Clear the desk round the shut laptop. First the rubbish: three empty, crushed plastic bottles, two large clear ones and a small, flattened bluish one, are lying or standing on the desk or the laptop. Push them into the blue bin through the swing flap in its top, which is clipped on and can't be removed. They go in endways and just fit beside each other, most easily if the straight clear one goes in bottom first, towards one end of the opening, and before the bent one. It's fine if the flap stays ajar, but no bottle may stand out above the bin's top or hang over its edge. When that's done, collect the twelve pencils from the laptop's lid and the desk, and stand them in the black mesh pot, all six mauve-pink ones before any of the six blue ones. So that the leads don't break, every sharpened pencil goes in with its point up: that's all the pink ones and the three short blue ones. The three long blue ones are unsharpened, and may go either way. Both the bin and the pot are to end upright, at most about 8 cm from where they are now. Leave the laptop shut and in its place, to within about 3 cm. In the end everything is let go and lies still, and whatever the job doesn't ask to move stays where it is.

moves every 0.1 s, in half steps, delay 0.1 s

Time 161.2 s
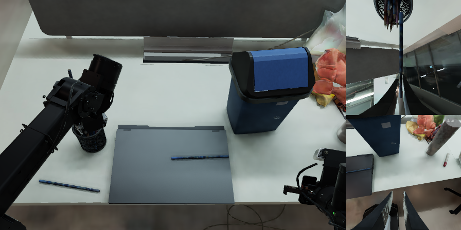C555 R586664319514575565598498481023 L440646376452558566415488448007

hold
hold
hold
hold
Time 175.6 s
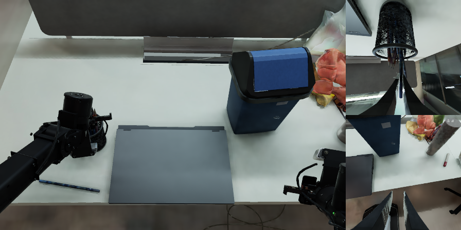C555 R586664319514575565598498481023 L439675376483565574402496481007

hold
L500498500501500498522
L500498500501500498522
L500500500500500500517
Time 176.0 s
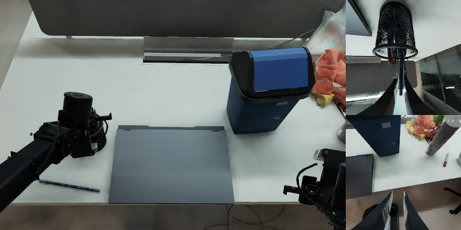C555 R586664319514575565598498481023 L439675376483565574402496481018

hold
hold
hold
hold
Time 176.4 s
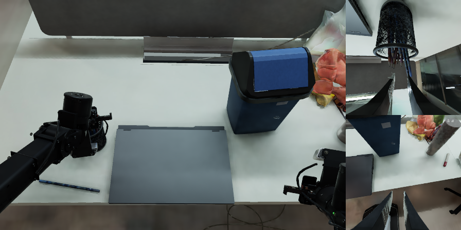C555 R586664319514575565598498481023 L439675376484565574402496482028

L503476480
L505450460
L479460425486488487500
L453486402469480473500
L437528394453466459500
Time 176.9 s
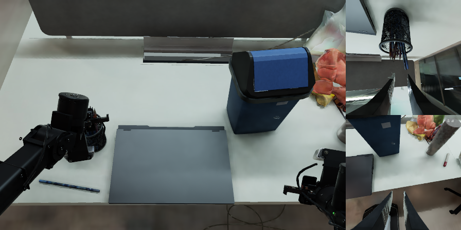C555 R586664319514575565598498481023 L437669367484569571402499479028

L435552398445458450500
L450572416443450445500
L463576428443446443500
L476578441443440443500
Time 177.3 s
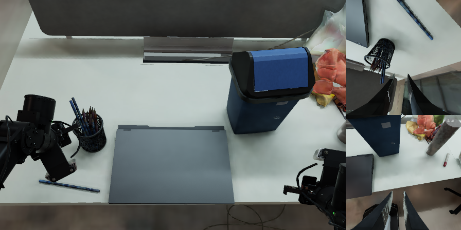C555 R586664319514575565598498481023 L423679350494593537419517444028

L481576445445438445500
L486570449446434446500
L485566451448432449500
L489564456451434452500
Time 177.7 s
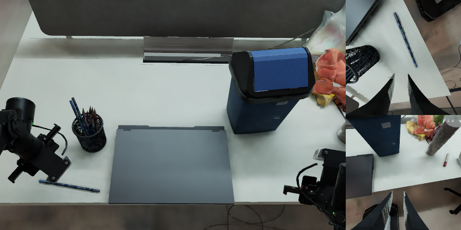C555 R586664319514575565598498481024 L418692343513599510449515415028

L491564459455436457500
L501560473472460471500
L509558486486482485500
L512534496494494492500
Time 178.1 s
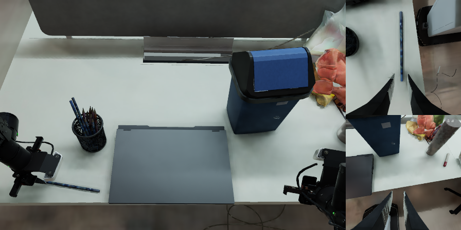C555 R586664319514575565598498481024 L413705337531595496483501402028

L511510498498498493500
L510498495498498493500
L508498494497500495500
L508498494497500495500
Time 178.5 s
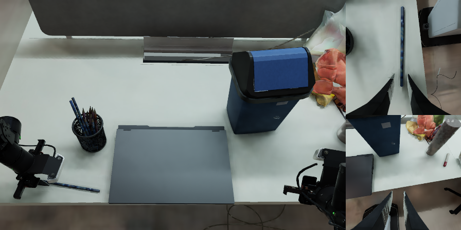C555 R586664319514575565598498481024 L414708338533594496484501401028

L508496494
L508498494
L506498496
hold
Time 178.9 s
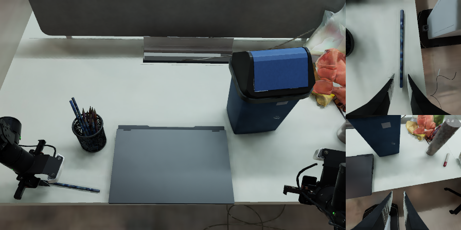C555 R586664319514575565598498481024 L414708337534594495484501401028

hold
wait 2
L502506501
L503512499
L504516501
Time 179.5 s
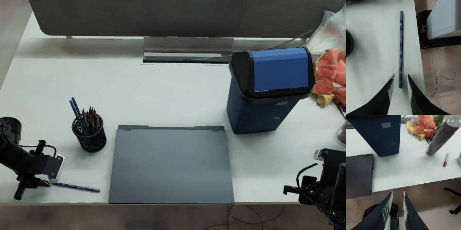C555 R586664319514575565598498481024 L415708337535594495484500401028

L503518503
L505518504
L504518501
L504518501
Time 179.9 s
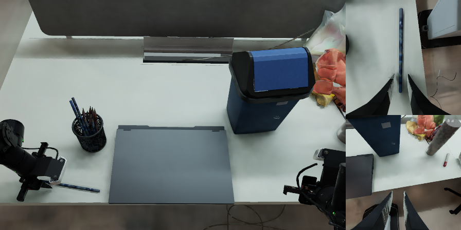C555 R586664319514575565598498481024 L416711337535594495484501401028

L503516503
L500500500
L500500500
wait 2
L499502502500500500472
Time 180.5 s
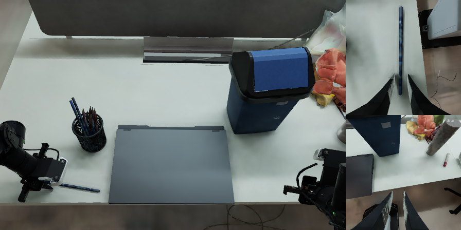C555 R586664319514575565598498481024 L416711336535594495485500401028

L499502502500500500472
L499502502500500500485
L499502502502500501495
L501468503501502503495
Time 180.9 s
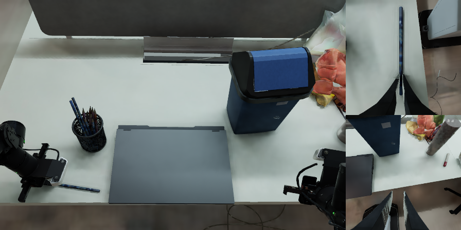C555 R586664319514575565598498481024 L416711336535594495485500401007

L503436503503504503495
L516402522513528523495
L527388539521552543495
L536384548530564555495
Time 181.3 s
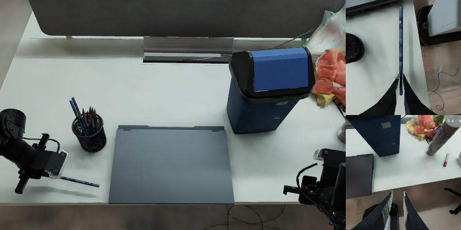C555 R586664319514575565598498481024 L418699341526596498474505404007

L532386549531562557495
L527386551535554558495
L528384556538550557495
L526380555538544555495
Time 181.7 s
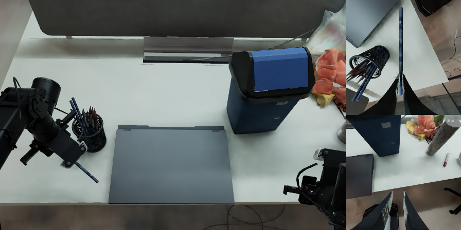C555 R586664319514575565598498481024 L428675352491598518433508426007

L527378558541540554495
L527378558541532554495
L528380562542524552495
L529386565543516553495
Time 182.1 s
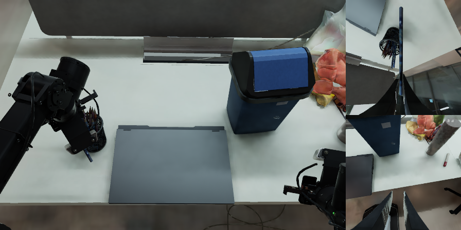C555 R586664319514575565598498481024 L436656362473586543418503444007

L530390567545512553495
L526412560542504546495
L521434551538498538495
L507460530524496523495
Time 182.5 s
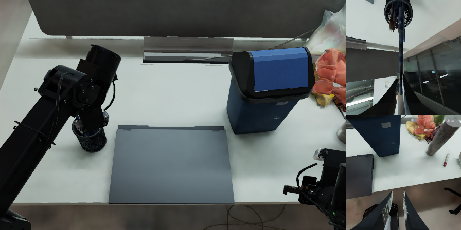C555 R586664319514575565598498481024 L444639374455560566414490451007

L497474514513496511495
L491484503507496504495
L489486502505496504495
L491486503505496504495
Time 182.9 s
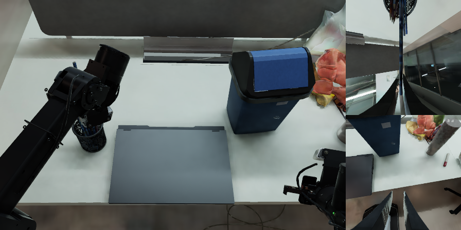C555 R586664319514575565598498481024 L445638376454556568414489450007

L491486501505496504495
L494490500505496504495
L496494501
hold
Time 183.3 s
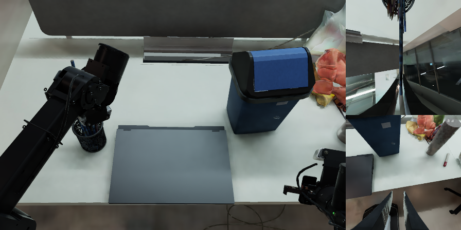C555 R586664319514575565598498481024 L444636376451554569415489449007

hold
hold
L500526500
L502554501
L503572503
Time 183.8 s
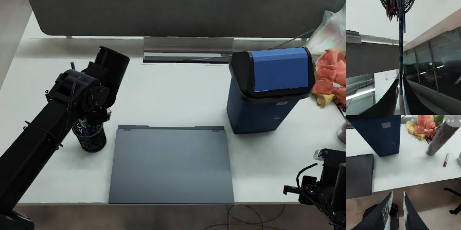C555 R586664319514575565598498481024 L444642376450554568415487448007

L503574503
L501576504
L501576504
L503576505
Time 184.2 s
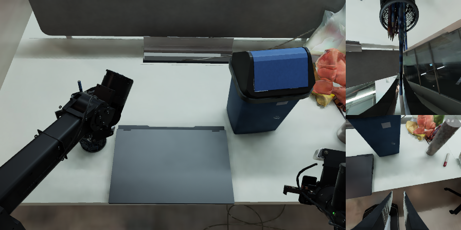C555 R586664319514575565598498481024 L444658376450554568415486449007

L503576505
L503562505
L503552505
L503530505
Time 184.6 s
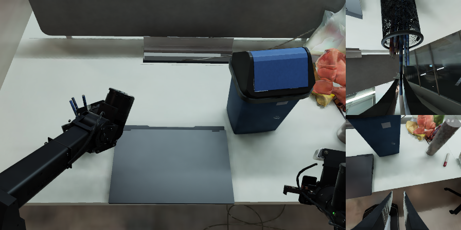C555 R586664319514575565598498481024 L444671376450553569415488448007

L501514504
L501504503
L502504501
L502504501
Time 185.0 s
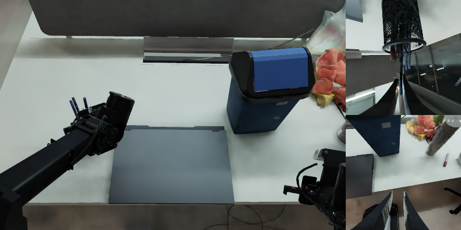C555 R586664319514575565598498481024 L444672376450553569415488448007

L502504501
L502504501
L502504501
hold
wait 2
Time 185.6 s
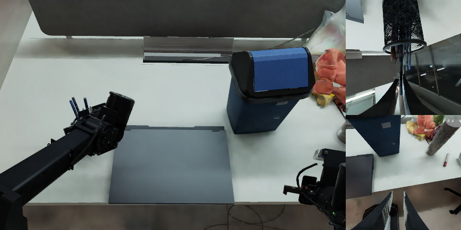C555 R586664319514575565598498481024 L444672376451553569415488448007

hold
L500500500501500498535
L500500500500500500535
L500500500500500500525
L500498500500500500507
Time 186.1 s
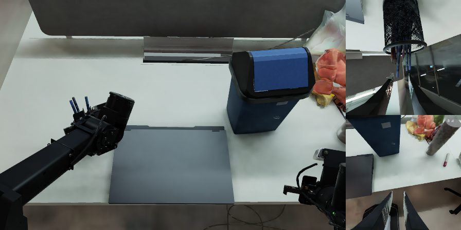C555 R586664319514575565598498481024 L444673376451554569415489448036

hold
hold
hold
L510480484
L521462469
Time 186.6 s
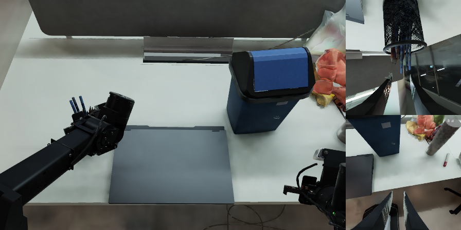C555 R586664319514575565598498481024 L444673376451554569415488449040

L534454450
L534454442
L533466441500496500500
L529474444
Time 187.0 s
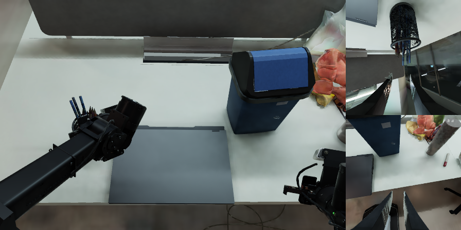C555 R586664319514575565598498481024 L452665366452555569414488450040

L524480449
L519484458
L513486467
L512486472
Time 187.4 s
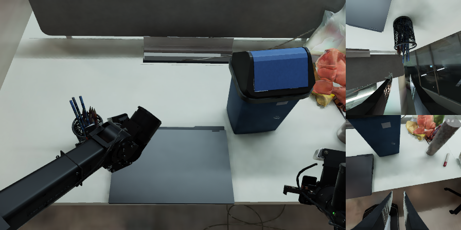C555 R586664319514575565598498481024 L457664359452555568415488449040

L504488482
L503488486
L503490486
L505488485
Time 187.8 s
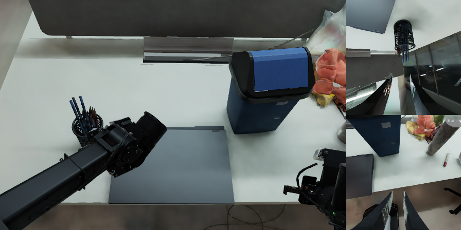C555 R586664319514575565598498481024 L459663356451555568415488449040

L505488485
L504488487
L505490485
L501492490503500503500
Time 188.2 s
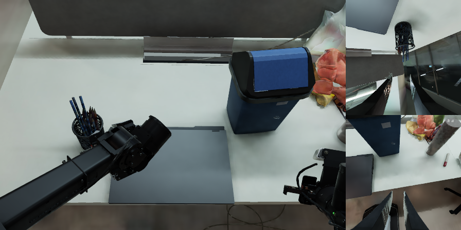C555 R586664319514575565598498481024 L460662354452555568415489449040

L497494495
L494494498
L496492499
L496492499
